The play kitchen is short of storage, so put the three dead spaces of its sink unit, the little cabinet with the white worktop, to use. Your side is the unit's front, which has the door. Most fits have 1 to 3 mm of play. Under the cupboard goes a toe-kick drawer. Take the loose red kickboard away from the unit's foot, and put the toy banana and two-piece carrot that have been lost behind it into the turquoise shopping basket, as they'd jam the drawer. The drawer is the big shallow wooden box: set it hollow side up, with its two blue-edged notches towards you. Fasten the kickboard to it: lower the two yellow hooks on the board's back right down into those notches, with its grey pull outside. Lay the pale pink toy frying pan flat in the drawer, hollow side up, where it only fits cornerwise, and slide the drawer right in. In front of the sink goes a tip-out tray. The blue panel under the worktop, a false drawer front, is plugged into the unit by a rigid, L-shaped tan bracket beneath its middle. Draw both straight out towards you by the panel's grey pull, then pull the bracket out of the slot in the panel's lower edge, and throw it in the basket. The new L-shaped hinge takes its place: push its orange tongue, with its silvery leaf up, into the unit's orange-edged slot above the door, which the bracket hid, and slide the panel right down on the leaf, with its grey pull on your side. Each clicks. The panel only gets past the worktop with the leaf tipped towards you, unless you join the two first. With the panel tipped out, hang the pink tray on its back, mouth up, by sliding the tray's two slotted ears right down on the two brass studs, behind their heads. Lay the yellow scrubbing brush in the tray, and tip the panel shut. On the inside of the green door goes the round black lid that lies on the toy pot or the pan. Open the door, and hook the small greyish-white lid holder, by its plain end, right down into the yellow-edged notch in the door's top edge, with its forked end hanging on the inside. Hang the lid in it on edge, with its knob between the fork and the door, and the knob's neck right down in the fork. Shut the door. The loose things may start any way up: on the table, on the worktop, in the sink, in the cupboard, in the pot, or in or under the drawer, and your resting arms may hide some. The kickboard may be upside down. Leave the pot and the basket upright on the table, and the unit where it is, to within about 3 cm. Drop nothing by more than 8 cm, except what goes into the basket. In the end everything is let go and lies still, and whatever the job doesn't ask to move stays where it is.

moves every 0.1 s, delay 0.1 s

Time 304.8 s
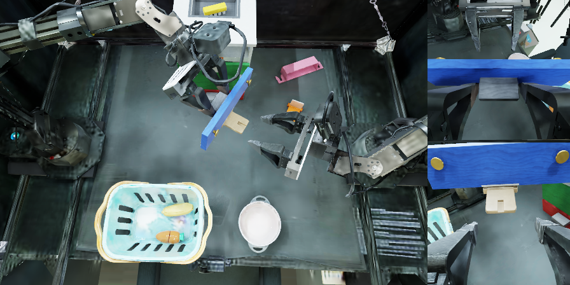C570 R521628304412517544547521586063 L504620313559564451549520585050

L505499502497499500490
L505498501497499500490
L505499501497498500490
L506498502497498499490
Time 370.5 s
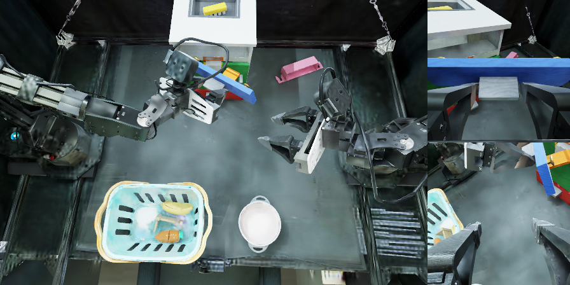C570 R526623302422546541557526578056 L502633337560541568421517559050

R499501506480516497500 L499500509501480507490
R499501506480516497500 L499500509500480507490
R499501505481515498500 L499500509499480507490
R499501505481515498500 L499500509498480506490
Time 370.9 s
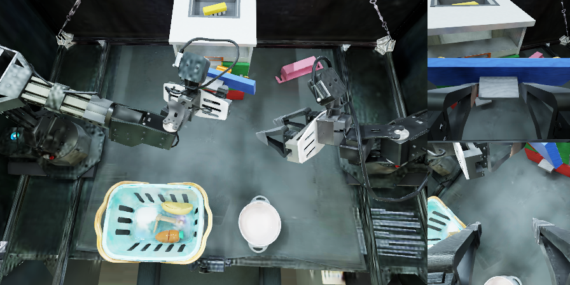C570 R526624303431559542570540559056 L500635339537548580408510537050

R499500505481516498500 L498499511497480506490
R499501505480516497500 L497499513497480506490
R499501504480515497500 L497499514496481505490
R499501505480515498500 L499497511498488503490
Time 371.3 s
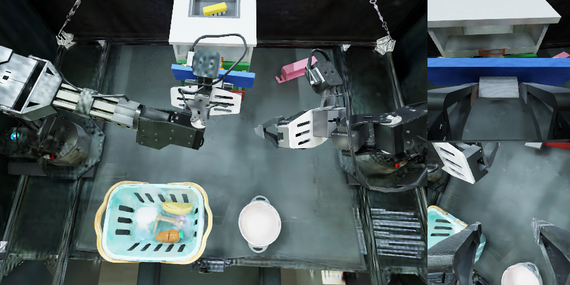C570 R527625304441570539580548535056 L499636341513555583401503513050

R499501504481516498500 L501496509501495501490
R499500504481516498500 L502495507
R499500504481515498500 L503495506
R499500505480515497505 L503495506
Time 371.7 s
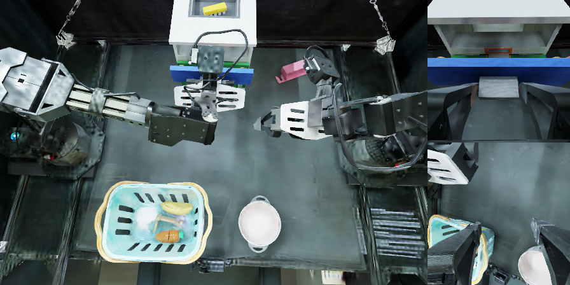C570 R527626304450580532586550509056 L498637342505557582400501506050

R498500504480515497505 L503494506
R498500504480516498500 L502494506
R499500503481515498500 L502494506
R499500503481515498500 L502494506
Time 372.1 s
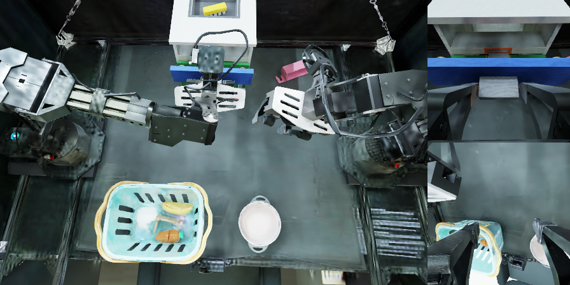C570 R527627305457588520587546482060 L499637342505557582400501506050

R499500503480515498500 L502494506
R498499503487510499500 L502494506
R498498502493506500500 L502495506
R498497501497502501500 L501497505
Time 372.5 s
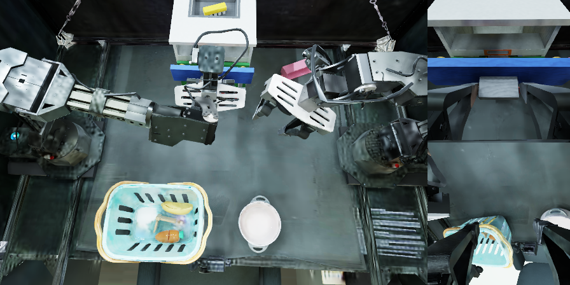C570 R527628306462592510584539463060 L499636342506556583400501506050

R498497501 L501498503
R498497502 L501499502
R498497502
R498497502
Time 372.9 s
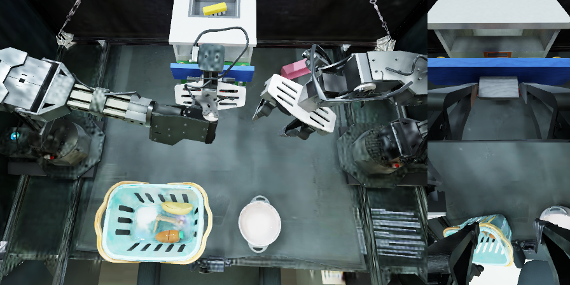C570 R527628306462592509584538461060 L499636343506555583400501506050

R498497502
R498497502
R498497501
R498497501
R498497501
R498497501
R498497501
R499498501
R499498501
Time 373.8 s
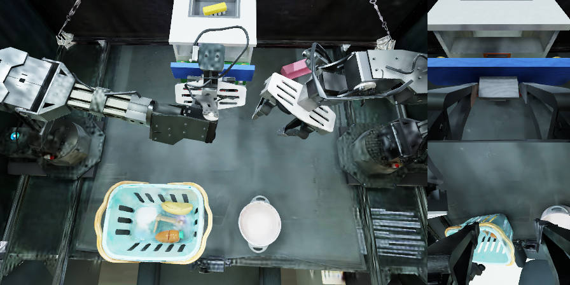C570 R527627306461592508584539461060 L499636343506555583400501506050

hold
R500500501494505499500
R500501502487510497500
R501502504483514496500
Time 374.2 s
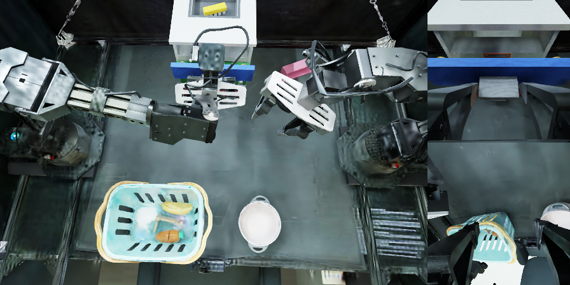C570 R527627306462592506582537457060 L499636343506555583400501506050

R501503503482515497500
R501503501481514497500
R501504500481514496500
R501505501480514496500
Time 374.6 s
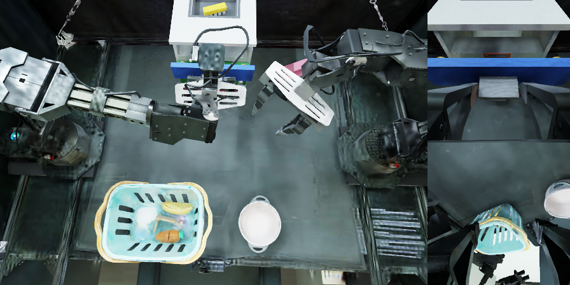C570 R527627307464593492574523436060 L499636343506555583400501506050

R501505501480514496500
R502507502480514495500
R503509502480513494500
R503510502480513494500
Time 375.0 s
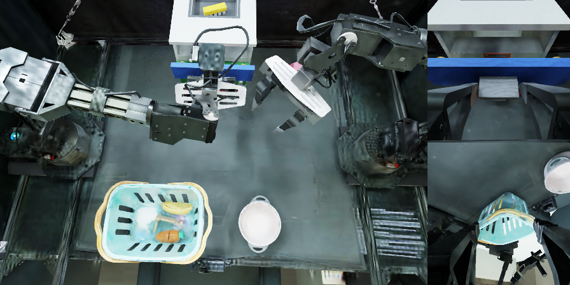C570 R526628309464591477562505421060 L499636343506555583400501506050

R503511502480513494500
R503512503479513494500
R503513503479513493500
R503513504479513493500
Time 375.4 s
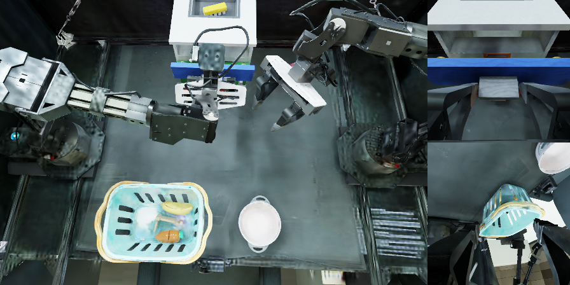C570 R526630311464585463548483414060 L499636343506555583400501506050

R503513504479513493500
R503513505478513493500
R503513506478513493500
R502513506478512493500
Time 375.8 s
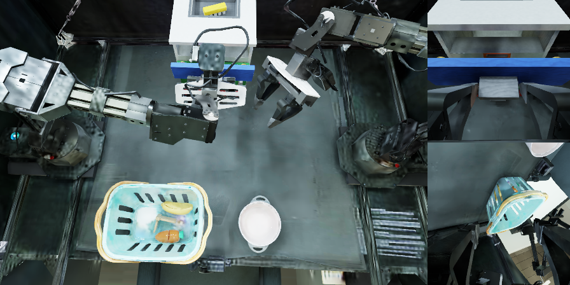C570 R526634314462577449533460414060 L499636343506555583400501506050

R502514506477512492500
R502514506477512492500
R503513506477512493500
R502512506477512493500
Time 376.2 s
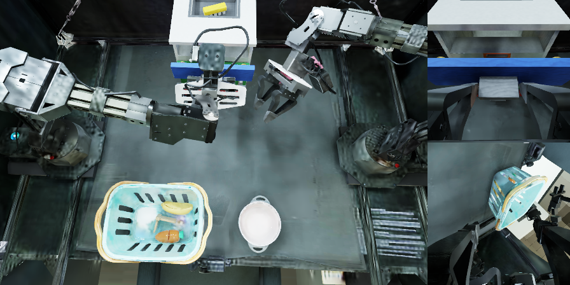C570 R526638318459566438518439423060 L499636343506555583400501506050

R502512507477512493500
R502512507477512493500
R502512506477512493500
R502511507477513493500
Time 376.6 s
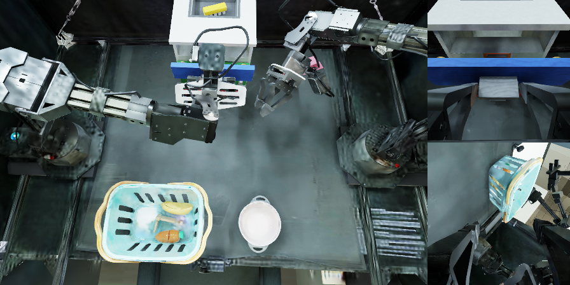C570 R526642322453553430504421438060 L499636343506555583400501506050

R502511507477513493500
R502511507476512493500
R501510507476512493500
R501510507476512493500
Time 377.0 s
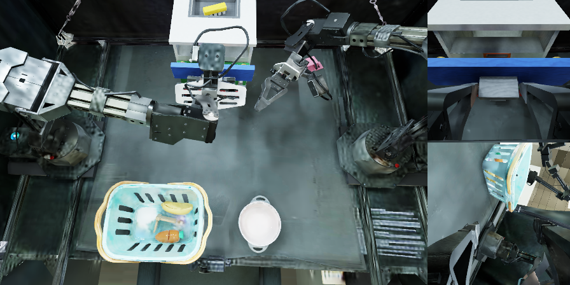C570 R526647326446539426490409460060 L499636343506555583400501506050

R502510508477513493500
R502510508477513493500
R502509508476513493500
R502509507476512494500
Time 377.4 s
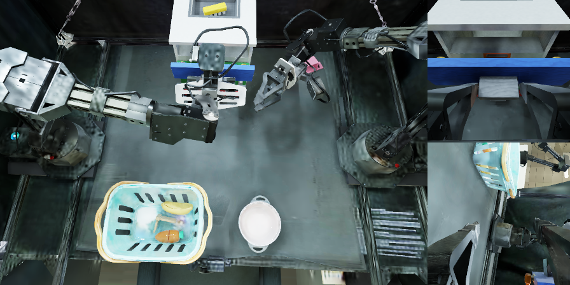C570 R526651330437525427479403485060 L499636343506555583400501506050

R502509508477512494500
R501509509477513494500
R501509509476513493500
R502510508476512493500
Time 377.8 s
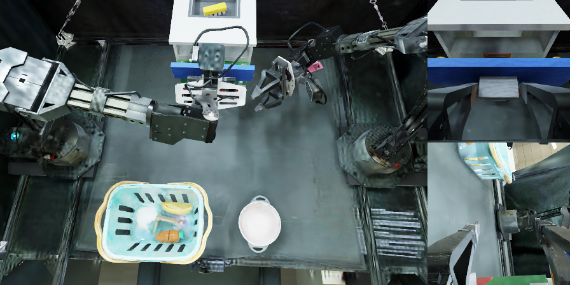C570 R526655334428512432473405512060 L499636343506555583400501506050

R502509509476512494500
R502505505484509496500
R502504504485508496500
R502504504485508496500
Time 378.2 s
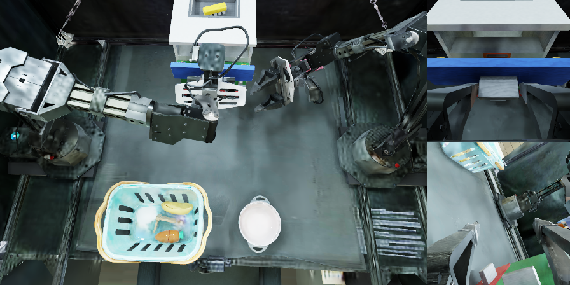C570 R525658337420504440470411534060 L499636343506555583400501506050

R503505505484508496500
R503503502488506498500
R502502502490505498500
R502503502489505498500
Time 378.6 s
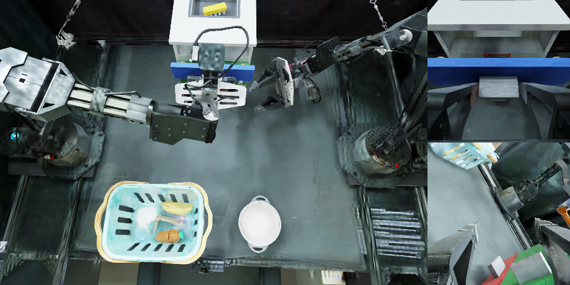C570 R525660340416499446470417547060 L499636343506555583400501506050

R502504504488506497500
R502503503489505498500
R502501501492503499500
R503499498494502499500
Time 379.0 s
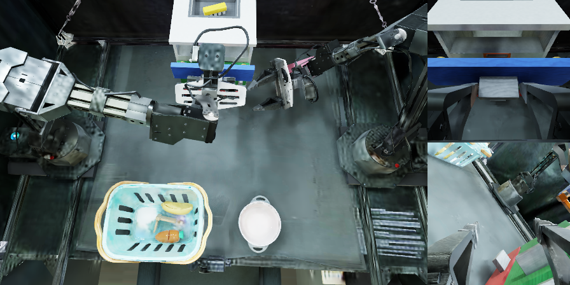C570 R525662342413497450471421555060 L499636343506555583400501506050

R503499498495501499500
R504498497496501499500
R503498497496501500500
R503498497496501500500
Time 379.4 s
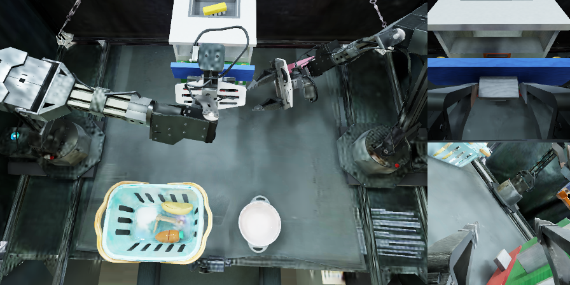C570 R525662342413496451471422556060 L499636343506555583400501506050

R503498498496501500500
R504498497496501500500
R503498497497501500500
R503498497497501500500
R503498497497500499500
R503498497497500500500
R503498497497501500500
R503498497497501500500
R503498497497501500500
R503498497497501500500
R503498497497501500500
R503498497497501500500 L500500502
R503498497497500500500 L499499505
R503498497497500500500 L499500508500499500490
R503498497497501500500 L497500511
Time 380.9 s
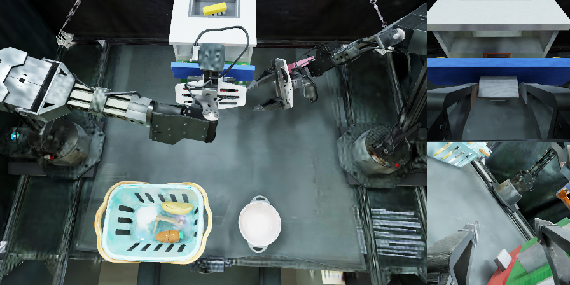C570 R525662342413496451471423556060 L499636344506555583400502506050

R503498497497501500500 L498499508
R503498497497501500500 L498498505
R503498497497501500500 L499498502
R503498497497500500500 L499498502
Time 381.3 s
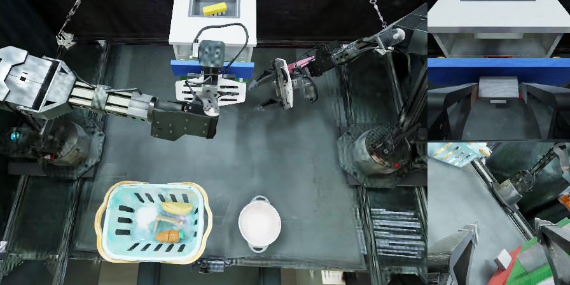C570 R525662342413496451471423557060 L499636346505555583400501505050

R503498497497500500500 L499498502
R504498496497501500500 L499498502
R503498497497501500500 L499498502
R503498497497501500500 L499498502
R503498497497501500500 L499498502
R503498497497501500500 L499498502
R503498497497500500500 L499497502
R503498497497500500500 L499497502
R503498497497501500500 L499497501
R503498497497501500500 L499497501
R503498497497501500500 L499497501
R503498497497501500500 L499497501
R503497497497501500500 L499497501
R503498497497500500500 L499497501
R503498497497500500500 L499497501
R503498497497501500500 L499498500
R503498497497501500500
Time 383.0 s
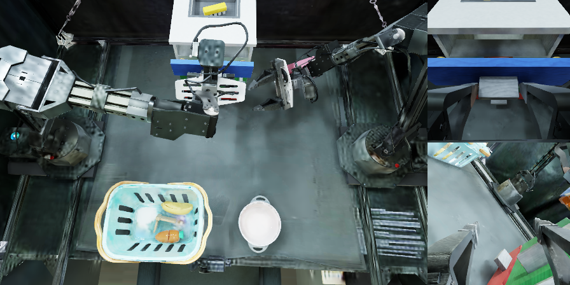C570 R525662342413496451471423556060 L499636346505555583400501505050

R503498497497501500500
R503498497497501500500
R503498497497500500500 L501500502
R503498497497500500500 L501500503
R503498497497501500500 L501499505
R503498497497501500500 L501499505
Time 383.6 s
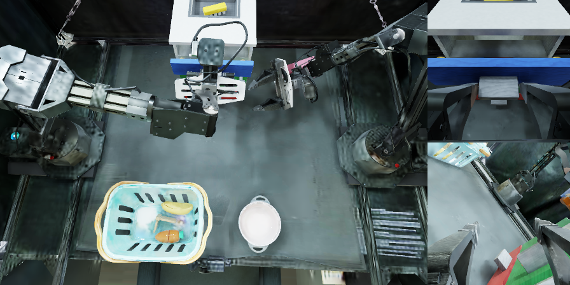C570 R525662342413496451471423556060 L499636347505555583400501505050

R503498497497501500500 L501499506
R503498497497501500500 L501499506
R503498497497501500500 L501499506
R503498497497500500500 L501500507
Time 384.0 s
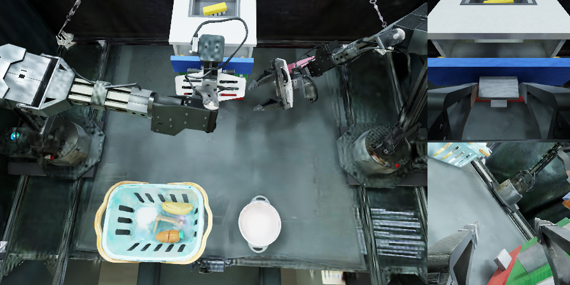C570 R525662342413496451471423557060 L499636349505555583400501505050

R503498497497500500500 L500499508
R503498497497501500500 L500499509
R503498497497501500500 L500499509
R503498497497501500500 L501500508
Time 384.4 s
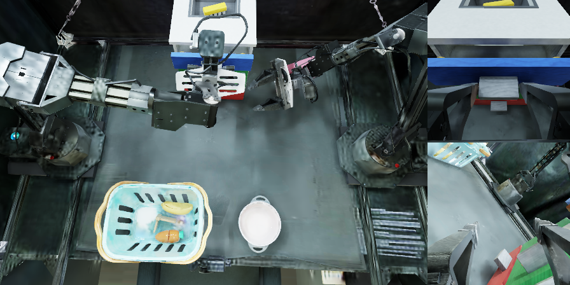C570 R525662342413496451471423556060 L499636351505555583400501505050

R503498497497501500500 L501500508
R503498497497501500500 L501499507
R503498497497500500500 L501500508
R503498497497500500500 L501499508
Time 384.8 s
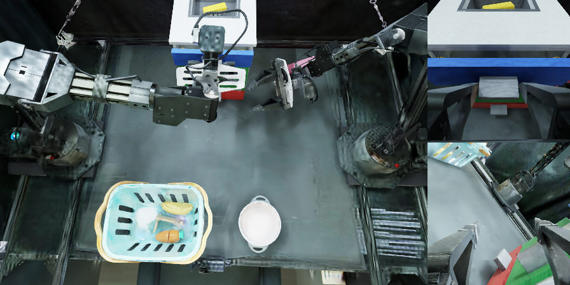C570 R525662342413496451471423557060 L499636354505555583400501505050

R503498497497501500500 L501499507
R503498497497501500500 L501499506
R503498497497501500500 L501499505
R503497497497501500500 L501499505
